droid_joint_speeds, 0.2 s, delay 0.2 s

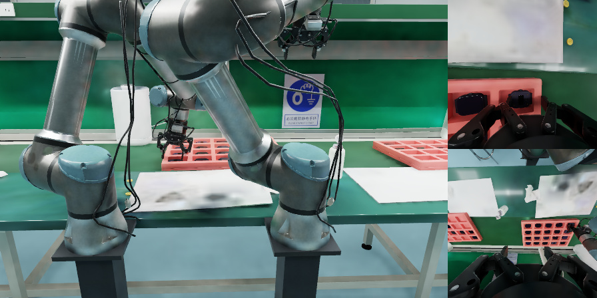R joints 45 -127 110 -94 -71 -41, 368 -322 435, 48 -2 -88, 1 100 -2, 87. L joints 58 -66 109 -127 -81 -34, 542 129 24, 0 19 -98, -4 98 19, 72. Camera -734 -36 503, 95 -3 -33, -4 -100 0

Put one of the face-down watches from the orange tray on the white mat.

[0.00, 0.00, 0.00, 0.00, 0.00, 0.00, 0.00, -0.05, 0.04, -0.06, 0.10, 0.07, -0.06, 0.18]
